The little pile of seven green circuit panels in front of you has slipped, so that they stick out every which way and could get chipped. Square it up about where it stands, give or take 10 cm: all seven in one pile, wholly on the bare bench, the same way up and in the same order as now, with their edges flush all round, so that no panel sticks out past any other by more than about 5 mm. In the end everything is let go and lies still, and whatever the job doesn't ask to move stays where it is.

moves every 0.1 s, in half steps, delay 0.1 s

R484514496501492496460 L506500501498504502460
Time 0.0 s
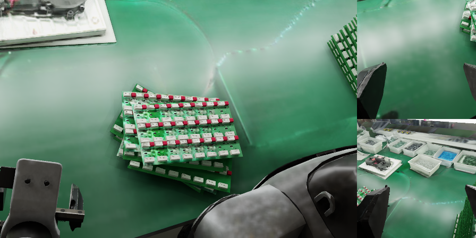C557 R650589361426523563566504575080e665601298 L505658303505559581600495498080e545645251

R467526490502484492460 L513498505496508501460
R442546485502470484460 L523496509493516505460
R424560481503462480462 L528494511490520506461e484476470
R415568478503458480475 L533496510490522506474e481472465
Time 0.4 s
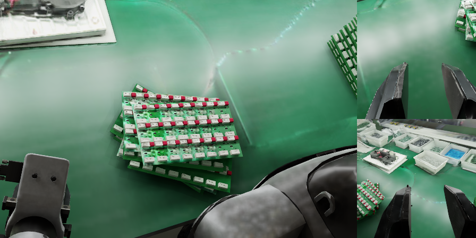C557 R643596359420528553555499583018e665603297 L508658303509562578600496492017e543644249

R413570478503458480491e499508494 L536494514493524505491
R414568480501456478500e500498500 L535492518495524503500
R415566478503456480500 L533494516493522505500
R414562482504456481500 L534498512490522506500e472472479
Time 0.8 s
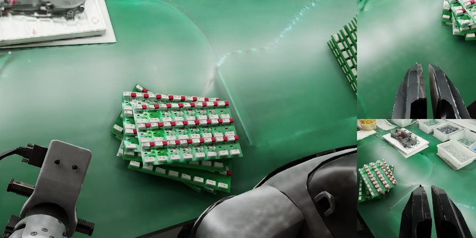C557 R630607356414538535535494593007e665605297 L513657306517566574598498480007e540640246

R417568485504458481500 L535500510490522506500e468466476
R421570488503458478500 L536498512491522504500
R422570490503458478500 L535498516493522503500
R424570493503458478500 L534500514491522504500
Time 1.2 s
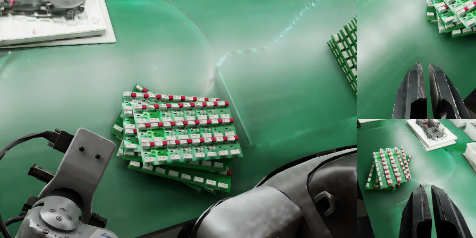C557 R615618354413548513509490599007e665606304 L519657307524571566594500466007e535636243

R425572495503458480500 L532502511491522504500
R427574496501460480500 L530504511490520506500
R430574500499462479500e465452589 L528506511490520506500e464478506
R434576503498462481500e459502591 L528506511490520506500e461478510
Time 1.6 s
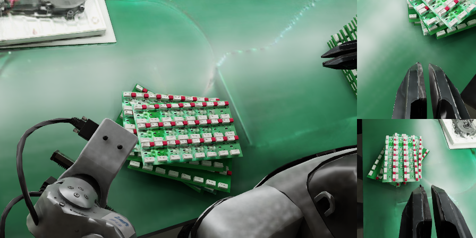C557 R600629354420559492480486597007e661602317 L525658309531575558589500454007e530634244

R440584503495464478500 L534506512491522504500
R443598499492464473500 L534506512491520504500
R448598503493464466500 L532508511490520506500
R447586515501464469500 L531510509491520504500
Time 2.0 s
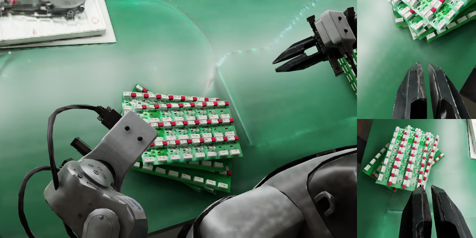C557 R586640355430565472455489589007e651609333 L531659312535580549581500442007e523631247

R446580521505464470500 L531512509491520504500
R451570524506466475500 L527510508491518504500
R454558522505468477500 L525510508490518506500
R466542521506474483500 L521506505493514505500
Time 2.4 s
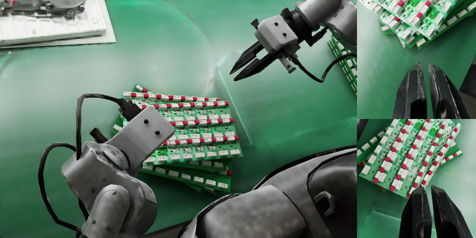C557 R574656357450575457434499575007e633617344 L536661314539584539573498432007e518630253

R473530518507480487500 L520504503495512503500
R487514513506488493500e466486513 L512500501500506502500
R491500510504494499500e486484509 L508498502
R493490505 L503496503
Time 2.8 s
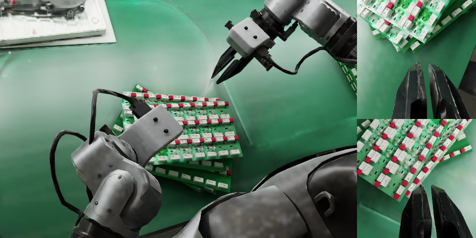C557 R572661358460579454428503569007e624618346 L538662314539585535570496429007e515628256

R489486502 L503494505
R489484504503498505500 L501492504
R489482504503498505500 L499494504
R491486502 L501494504e503508503
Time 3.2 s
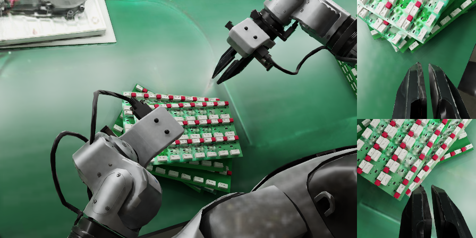C557 R571661359459579454428502569007e624617347 L538662314539585535570497429007e514627256

R494492501 L502496502e505510503
R498496502 L502496502
L504498499
L507498497
